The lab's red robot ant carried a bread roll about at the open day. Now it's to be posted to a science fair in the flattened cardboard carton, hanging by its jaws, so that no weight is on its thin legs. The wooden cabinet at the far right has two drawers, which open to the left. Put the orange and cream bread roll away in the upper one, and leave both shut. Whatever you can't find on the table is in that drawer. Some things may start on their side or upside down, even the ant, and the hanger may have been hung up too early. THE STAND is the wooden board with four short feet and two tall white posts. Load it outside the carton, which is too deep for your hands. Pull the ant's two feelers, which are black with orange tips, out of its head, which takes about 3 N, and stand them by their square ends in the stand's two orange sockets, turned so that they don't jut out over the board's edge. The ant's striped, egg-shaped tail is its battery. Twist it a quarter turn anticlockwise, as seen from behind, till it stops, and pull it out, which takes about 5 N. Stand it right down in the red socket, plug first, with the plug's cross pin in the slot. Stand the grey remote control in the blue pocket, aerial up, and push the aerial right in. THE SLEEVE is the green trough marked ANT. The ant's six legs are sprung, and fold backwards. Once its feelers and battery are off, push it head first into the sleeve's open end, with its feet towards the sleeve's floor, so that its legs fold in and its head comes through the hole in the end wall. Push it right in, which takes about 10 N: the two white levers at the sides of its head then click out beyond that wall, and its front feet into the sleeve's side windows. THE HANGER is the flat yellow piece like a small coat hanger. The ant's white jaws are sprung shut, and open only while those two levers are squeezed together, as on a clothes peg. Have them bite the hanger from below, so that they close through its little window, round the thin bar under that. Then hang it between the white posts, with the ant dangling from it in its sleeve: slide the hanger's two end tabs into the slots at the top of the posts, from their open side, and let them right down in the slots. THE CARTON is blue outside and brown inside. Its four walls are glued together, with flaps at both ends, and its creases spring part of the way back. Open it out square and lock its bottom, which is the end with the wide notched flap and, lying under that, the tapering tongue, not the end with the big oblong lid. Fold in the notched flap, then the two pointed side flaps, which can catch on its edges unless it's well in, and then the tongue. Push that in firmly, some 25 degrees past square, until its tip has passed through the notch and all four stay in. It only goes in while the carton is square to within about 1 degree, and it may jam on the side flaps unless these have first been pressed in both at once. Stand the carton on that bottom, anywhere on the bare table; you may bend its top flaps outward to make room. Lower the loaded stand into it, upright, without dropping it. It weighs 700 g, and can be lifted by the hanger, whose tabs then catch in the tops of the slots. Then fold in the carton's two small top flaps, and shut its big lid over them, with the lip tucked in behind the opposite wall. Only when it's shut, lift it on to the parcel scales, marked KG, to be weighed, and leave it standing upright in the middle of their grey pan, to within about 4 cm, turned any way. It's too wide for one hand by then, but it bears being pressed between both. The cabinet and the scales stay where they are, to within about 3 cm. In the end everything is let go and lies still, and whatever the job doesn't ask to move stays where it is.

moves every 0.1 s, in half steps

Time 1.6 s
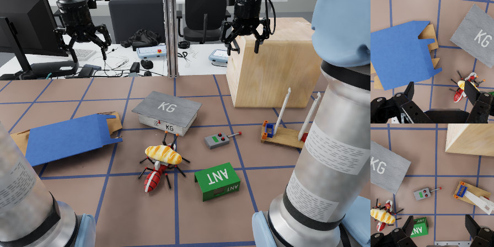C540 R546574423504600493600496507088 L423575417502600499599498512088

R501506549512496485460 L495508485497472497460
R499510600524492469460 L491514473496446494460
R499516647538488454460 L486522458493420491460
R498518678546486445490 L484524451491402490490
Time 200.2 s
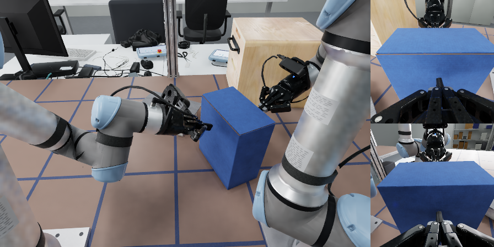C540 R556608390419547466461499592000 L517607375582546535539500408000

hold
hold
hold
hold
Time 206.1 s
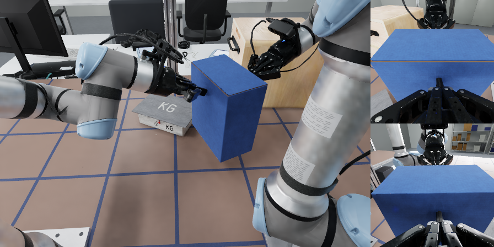C540 R543582398419548466461499592000 L513583386581547536540500409000

R464498534 L468494535
R467500531 L471494532
R467500531 L471494532
R467500532 L470494534
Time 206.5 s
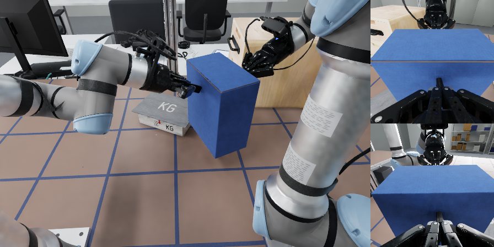C540 R539582402419547466461499592000 L509583390581547536541500409000

R464500534 L470494536
R463498535 L468494535
R463498535 L467496537
R467498531 L471496532
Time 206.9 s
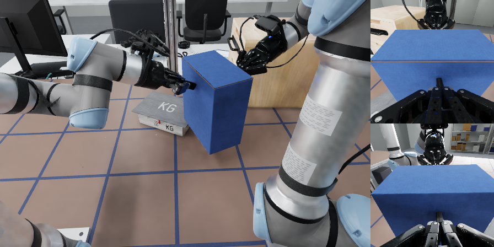C540 R535582406419547466461499592000 L505582394581547536541500409000

R467500531 L471496532
R465500532 L470496534
R464500534 L470496534
R463500535 L470496536
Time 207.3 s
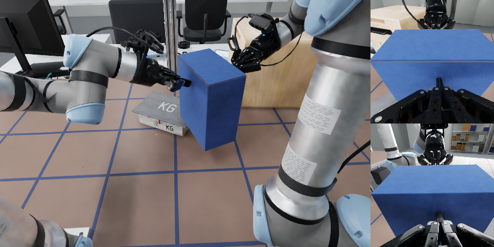C540 R531582410419547466461499592000 L501582398581547536541500409000

R463500535 L467496537
R467500531 L471496532
R465500530 L471496532
R465500532 L471496532
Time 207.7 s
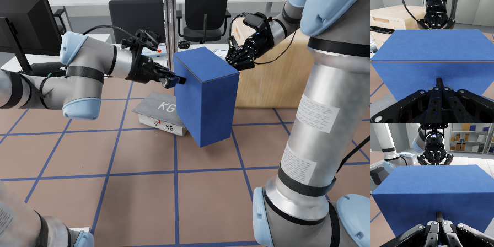C540 R528582414419547466461499592000 L498582402581547536541500409000

R464500534 L470496534
R464500534 L470496536
R462500535 L467496537
R465500530 L471496532
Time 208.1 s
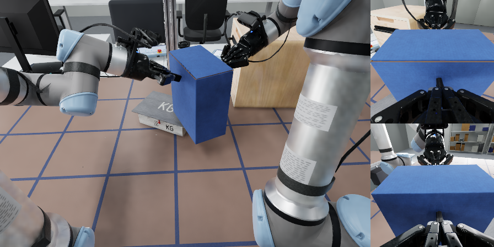C540 R524582419419547466461499592000 L494582407581547536541500409000

R465500530 L471496532
R465500532 L471496532
R464500534 L470496534
R462500535 L470496536
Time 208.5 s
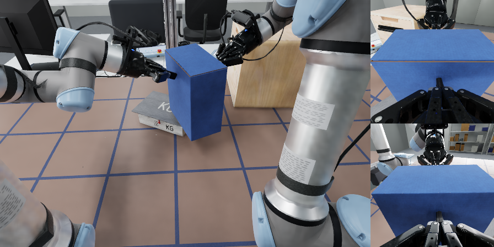C540 R521582422419547466461499592000 L491582410581547536541500409000

R462500535 L470496536
R465500530 L471496532
R465500530 L471496532
R465500532 L471496532
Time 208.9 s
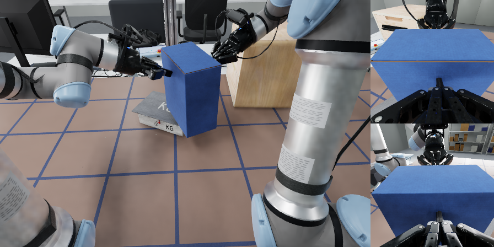C540 R517582426419547466461500592000 L486583415581547536541500409000

R462500533 L470494534
R462500535 L470494536
R462500535 L468494535
R465500530 L471496532
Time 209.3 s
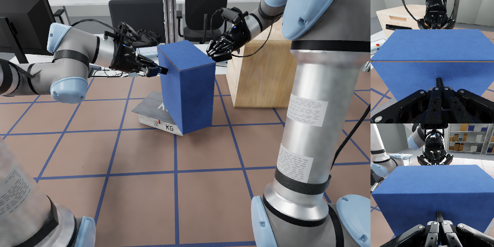C540 R513582431419547466461500592000 L483582419581547536541500409000

R465500530 L471496532
R465500532 L471496532
R462500533 L470496534
R462500535 L470496536
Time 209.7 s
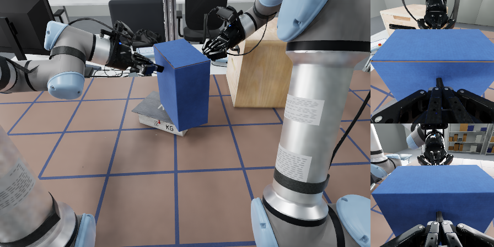C540 R509582435419547466461500592000 L479583423581547536541500409000

R462500535 L470496536
R465500530 L473496533
R463500531 L473496533
R463500531 L473496533
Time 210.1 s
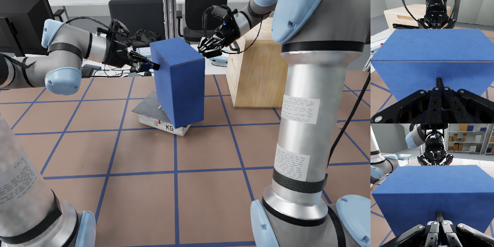C540 R506582439419547466461500592000 L475583427581547536541500409000

R462500533 L470494534
R460500532 L470494536
R460500534 L470494536
R464500529 L474496531
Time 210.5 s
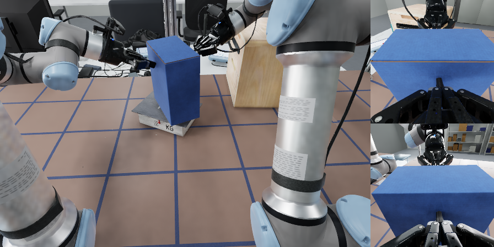C540 R502582443419547466461500592000 L472583431581547536541500409000

R464502529 L471496532
R463504531 L471498532501502498500
R461506530 L471500532
R463506531 L471500532
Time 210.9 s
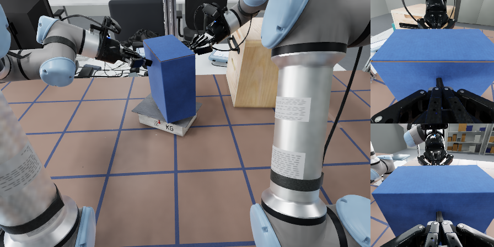C540 R499582446419547466461500592000 L468583434581547536540500409000

R464506529 L474500531
R467504526 L477500528
R473510520 L483506522
R478516513 L487510517
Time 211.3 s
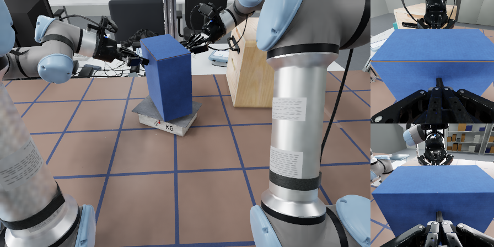C540 R495583450419547466461500592000 L465584438581547535540500408000

R481522510 L491516512
R485520505 L495514507
R488522504 L498514506
R491522501 L499514502
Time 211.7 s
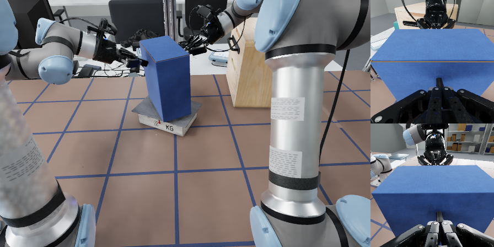C540 R494585451419547466461499592000 L464585439581547535540500408000

R492522499 L502516501
R492522497 L503516499
R492520497 L503514499
R492518497 L503514499
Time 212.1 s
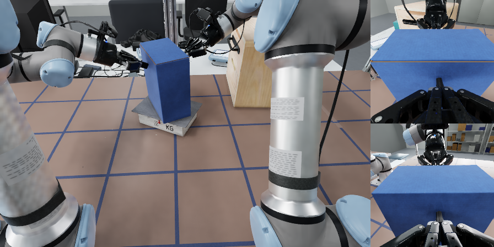C540 R494587451419547466461499592000 L464588440581547535540500408000

R492518497 L503512499
R492514497 L503508499
R492512497 L503506499
R493508495 L503502499
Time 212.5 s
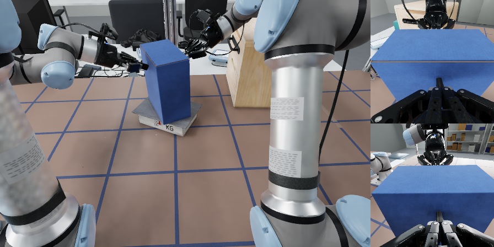C540 R494589452419548466461499592000 L464589440581547535540500408000

R493506495
R493506495
R494504498 L501500496
R496504499 L500498496
R498504499 L497498497
R500504500 L495498496
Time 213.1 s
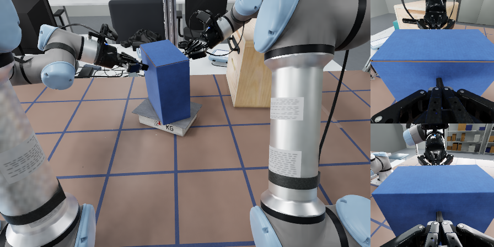C540 R494589451419547466461500592000 L464589440581547535540500408000

R504502501 L495498496
R505502504 L493498495
R507504505 L492498497
R509504505 L491500497
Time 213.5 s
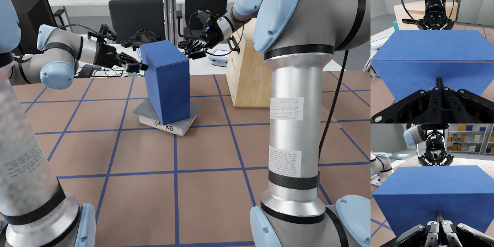C540 R494589451419547465461500592000 L463589439581547535540500408000

R511504506 L491500497
R511504506 L491500497
R511504506 L491500497
R511504506 L491500497
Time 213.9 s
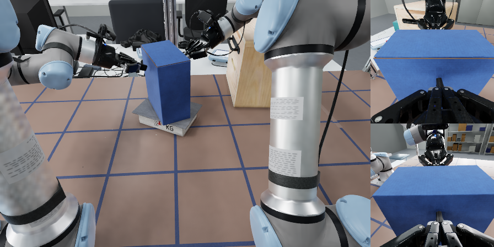C540 R495589452419547465461500592000 L462589439581547535540500408000

R509504505 L492500497
R507504505 L494500498
R505504504 L496500499
R505504504
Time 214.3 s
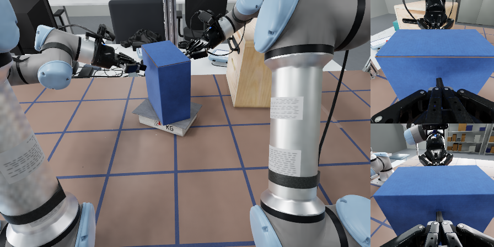C540 R495589452419547465461500592000 L462589439581547535540500408000

R503504503
R503502503
hold
hold
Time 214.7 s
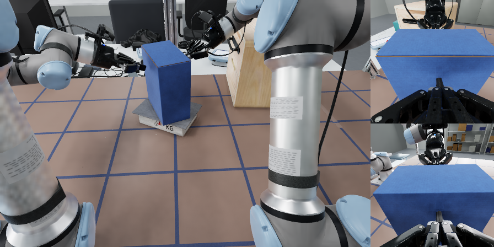C540 R496590452419547465461500592000 L462589439581546535540500408000

hold
hold
R513474505502500501540 L485474494499502502540
R528450510502500501540 L470450489499502502540
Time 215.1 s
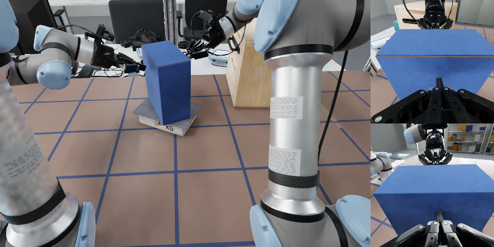C540 R496589452419547465461500592000 L462589438581547535540500408000

R543426516502502501540 L456426481499502502540
R554410520500502500540 L444410477502502501540
R543426516500502500540 L456426481502502501540
R530446511500500500533 L469446486502500501536
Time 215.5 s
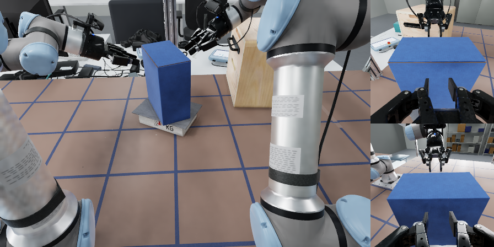C540 R502580455419547466461499592040 L456580436581547534539500408039

R517470506500500500520 L481468493500500500521
R509486503500500500520 L491484497500500500520
R504494501500500500511 L496492500500500500514
L497496501
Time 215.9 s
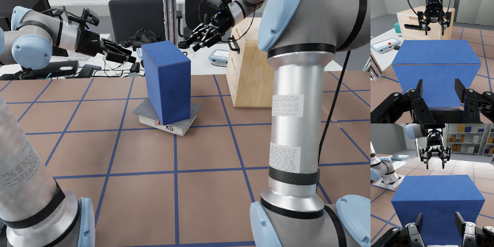C540 R503577455419547466461499592060 L454577435581547534539500408060

hold
hold
hold
hold
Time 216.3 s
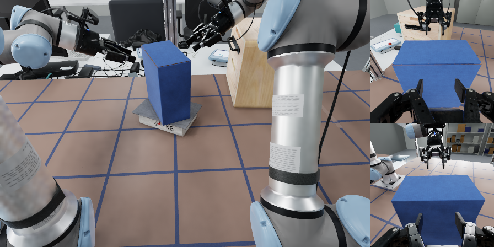C540 R503577455419547466461499592060 L454577435581547534539500408060

hold
hold
hold
hold
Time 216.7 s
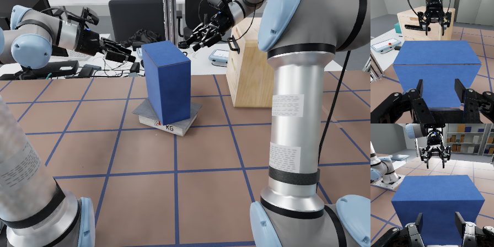C540 R503577455419547466461499592060 L454577436581547534539500408060

hold
hold
hold
hold
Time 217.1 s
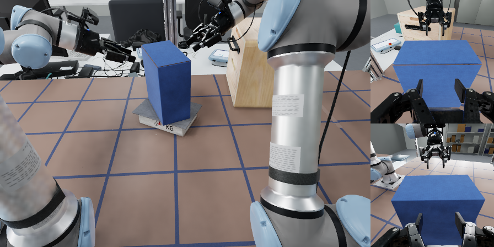C540 R503577455419547466461499592060 L454577436581547535539500408060

done
